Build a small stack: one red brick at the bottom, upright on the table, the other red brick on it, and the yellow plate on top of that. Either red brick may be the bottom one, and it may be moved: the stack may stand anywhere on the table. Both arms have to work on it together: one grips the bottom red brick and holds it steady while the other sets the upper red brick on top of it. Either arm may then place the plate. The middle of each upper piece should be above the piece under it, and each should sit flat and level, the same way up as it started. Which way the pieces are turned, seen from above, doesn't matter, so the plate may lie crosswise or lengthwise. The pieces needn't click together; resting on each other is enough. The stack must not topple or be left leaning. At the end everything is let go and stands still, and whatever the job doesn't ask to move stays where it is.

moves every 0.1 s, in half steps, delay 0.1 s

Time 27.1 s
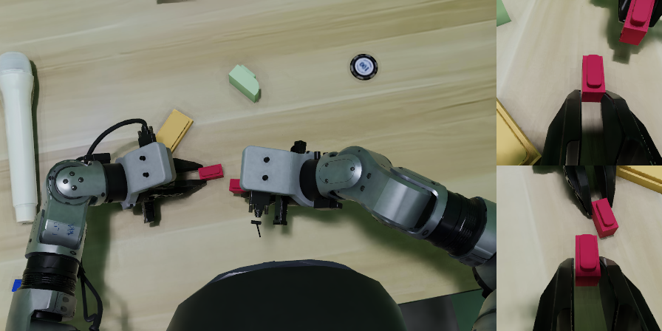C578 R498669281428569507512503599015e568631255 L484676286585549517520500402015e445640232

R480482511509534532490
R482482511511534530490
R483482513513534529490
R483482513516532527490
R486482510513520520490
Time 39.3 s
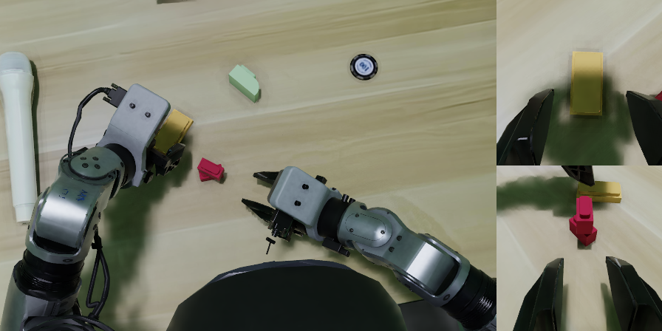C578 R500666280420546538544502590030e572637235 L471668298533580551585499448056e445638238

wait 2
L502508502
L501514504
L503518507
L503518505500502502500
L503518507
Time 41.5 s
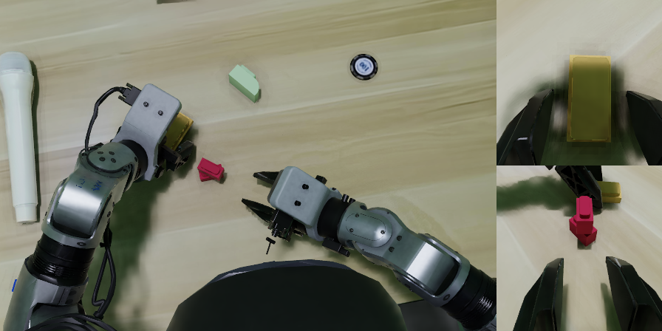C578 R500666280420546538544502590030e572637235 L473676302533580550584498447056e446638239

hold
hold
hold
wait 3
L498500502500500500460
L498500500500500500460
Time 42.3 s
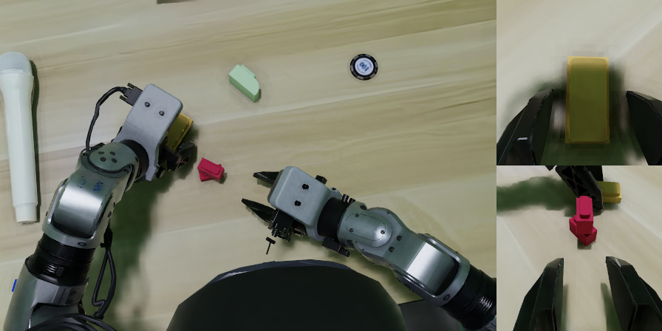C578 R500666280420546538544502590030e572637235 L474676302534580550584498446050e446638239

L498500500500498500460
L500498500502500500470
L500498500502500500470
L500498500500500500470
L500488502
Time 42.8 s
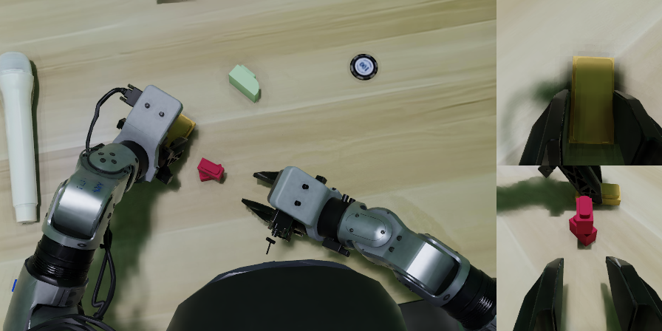C578 R500666280420546538544502590030e572637235 L474677301534580550584498446031e446638239

L500476500500502500490
L502464500500506498490
L502462498500506498490
L509462495498508498490
L509470495500506498490
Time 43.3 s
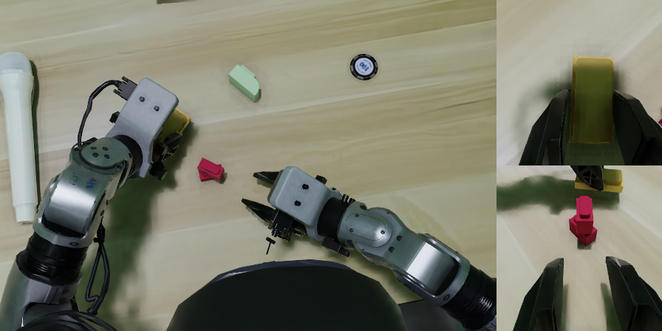C578 R500666280420546538544502590030e572637235 L473671302533580550583500444031e444636240

L508470491500516498490
L510470488499526496490
L510472488498530498490
L521480483499538496490
L522484479499542496490
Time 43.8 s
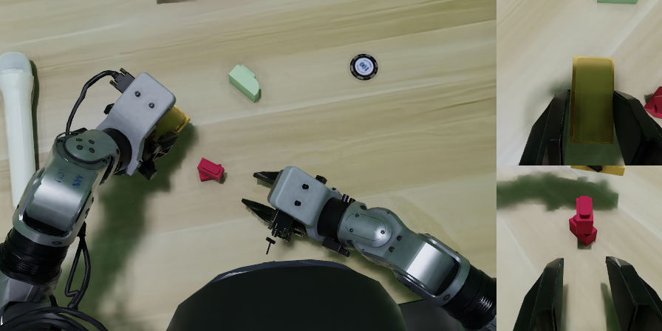C578 R500666280420546538544502590030e572637235 L473665300540580545574500433031e440631242

L517486483498538498490
L515492486498530498490
L510494490500524498490
L505496493500524498490
L503494496502516500490
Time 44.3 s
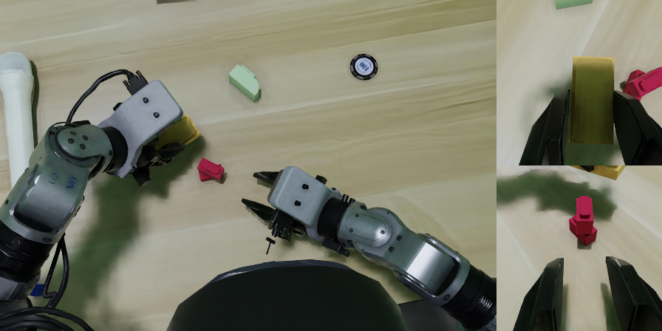C578 R500666280420546538544502590030e572637235 L476663297552579532556498417031e437626242

L502496498502516500490
L503494494502518500490
L503494494502522500490
L501494494500522500490
L501496496500514500490
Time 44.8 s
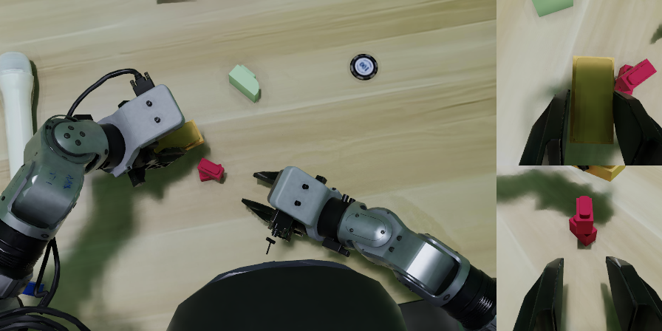C578 R500666280420546538544502590030e572637235 L477662295556579525543498410031e436624242

hold
hold
hold
L497498504
L497498504
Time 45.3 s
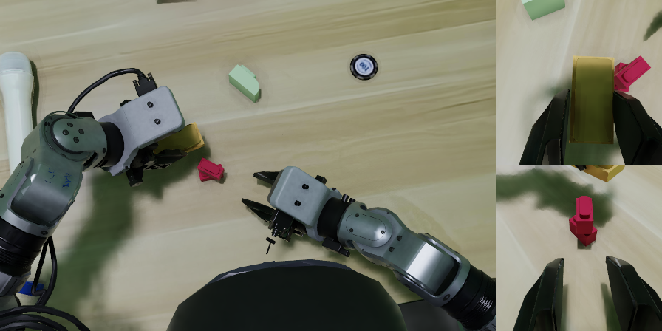C578 R500666280420546538544502590030e572637235 L478662294557579522539498408031e436623242

hold
hold
hold
L509498493
L518500489
L525500484
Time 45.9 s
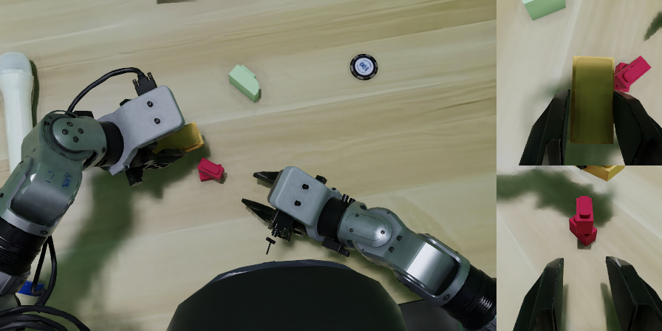C578 R500666280420546538544502590030e572637235 L478661294557579523539498408031e436623242

L525500484
L525498484
L520498487
L518498487
L518500487
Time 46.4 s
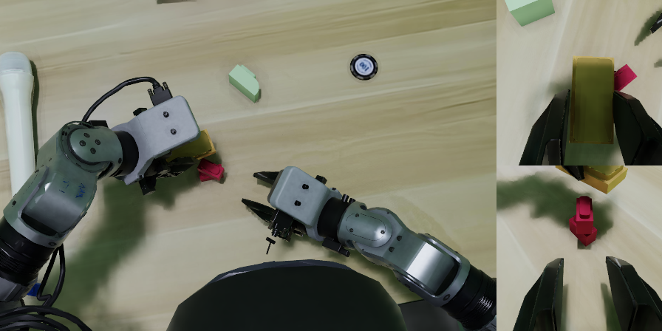C578 R500666280420546538544502590030e572637235 L481661292556580523539500408031e436624242

L518500487
L518500489
L516500489
L516500489
L514500488
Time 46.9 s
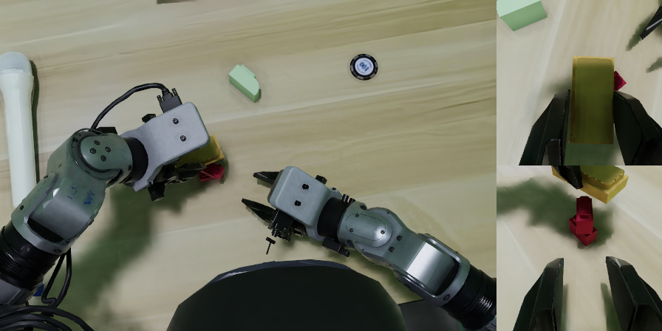C578 R500666280420546538544502590030e572637235 L484661290556580523539500408031e437625242

L514500492
L512502492
L512504492
L512506490
L514506490
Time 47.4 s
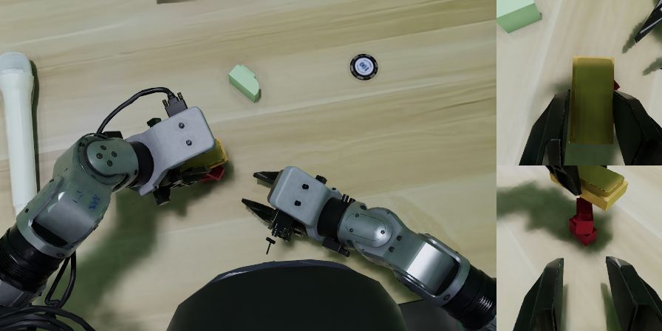C578 R500666280420546538544502590030e572637235 L486662289556580524539500408031e437626242

L512508490
L510510491
L507512493
L507512495
L507508495
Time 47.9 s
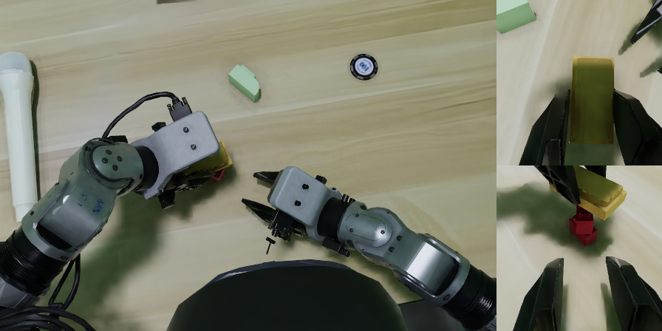C578 R500666280420546538544502590030e572637235 L487663288556579523539499408031e437627242

L507506495
L505504495
L505504495
L505504495
L505504497
L503502496
hold
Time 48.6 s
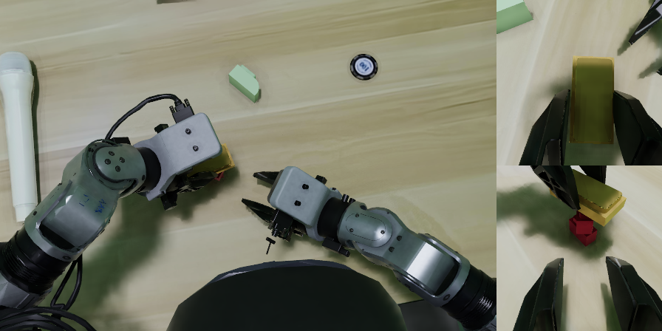C578 R500666280420546538544502590030e572637235 L487664288557579523539498408031e438627242

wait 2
L500502500
hold
L502504500
L502504498
L500504500
hold
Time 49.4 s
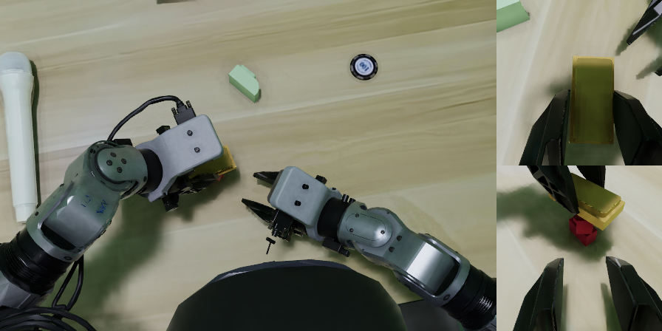C578 R500666280420546538544502590030e572637235 L488664288557579522539498408031e438628241

hold
hold
L498502500500500500522
L498502500500500500522
L498502500500500500519
hold
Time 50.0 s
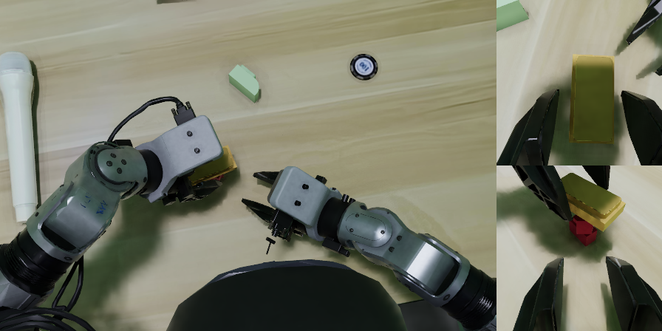C578 R500666280420546538544502590030e572637235 L488665288558579522539498408050e438628241

hold
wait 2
L492490497
L487482496
L483472493
L485468491
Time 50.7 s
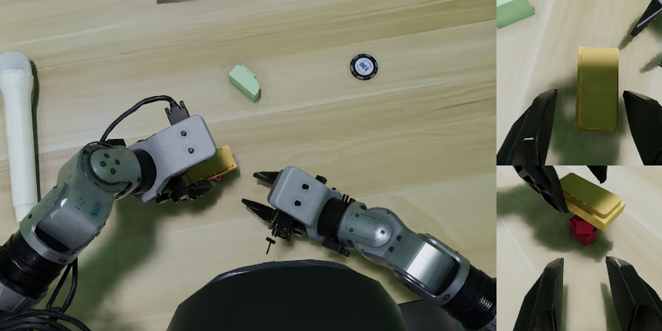C578 R500666280420546538544502590030e572637235 L486664288556579523539499408051e437627241

L488468488
L490468490
L488476490
L488482490
L490486490
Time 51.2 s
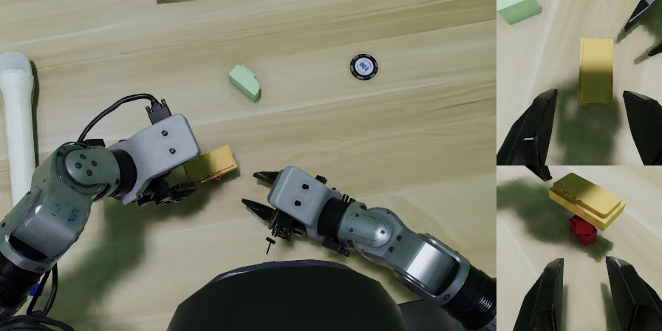C578 R500666280420546538544502590030e572637235 L482658286556580524539500408051e434623239

L493486493
L493488495
L493490495
L495490495
L495490495
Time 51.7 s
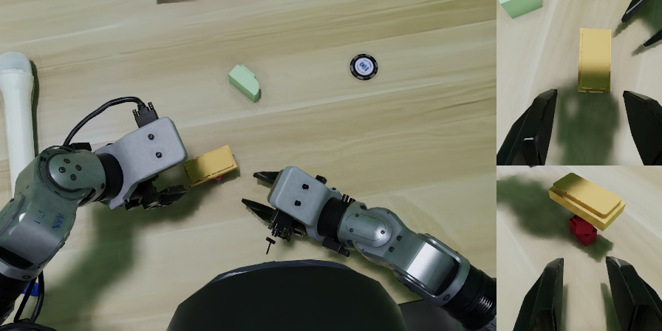C578 R500666280420546538544502590030e572637235 L478657285556579523539499408051e432621236

L495490495
L495490495
L495490495
L495490495
L495490495
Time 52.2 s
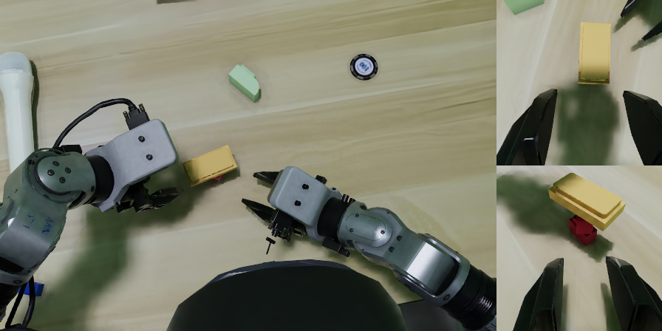C578 R500666280420546538544502590030e572637235 L476656284556579523539499408051e431620234

L495490495
L495490495
L495492495
L499492496
L500494498
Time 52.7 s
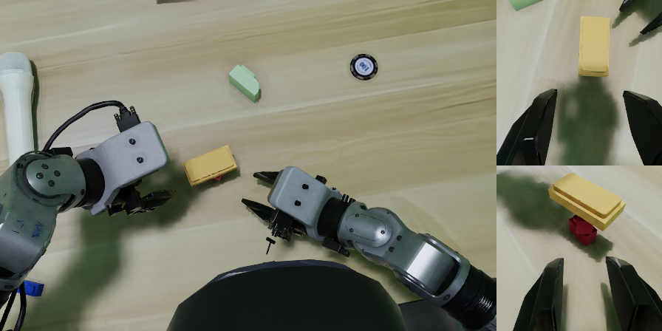C578 R500666280420546538544502590030e572637235 L475655283556579523539499408051e430619233

L502494498
L502496498
L502496498
L502496498
hold
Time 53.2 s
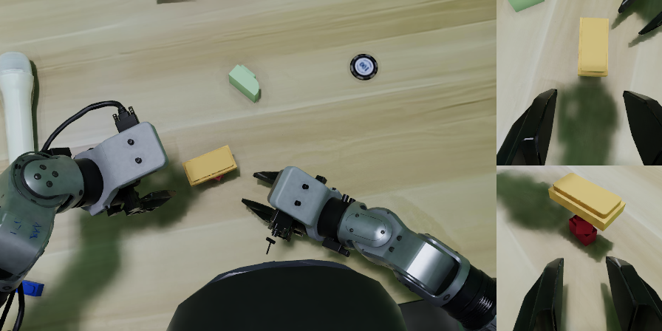C578 R500666280420546538544502590030e572637235 L475655283557579523539499408051e430618232

hold
hold
hold
hold
hold
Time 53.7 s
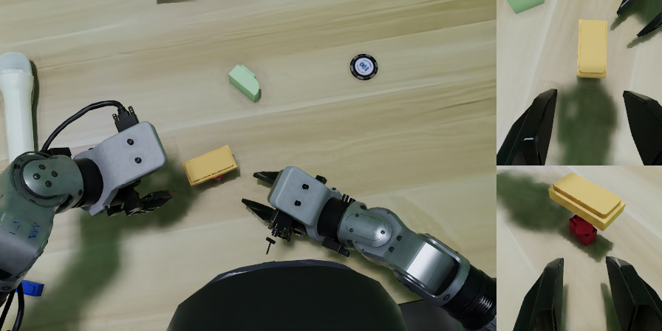C578 R500666280420546538544502590030e572637235 L475654283557579523539499408051e430618232

hold
hold
hold
hold
hold
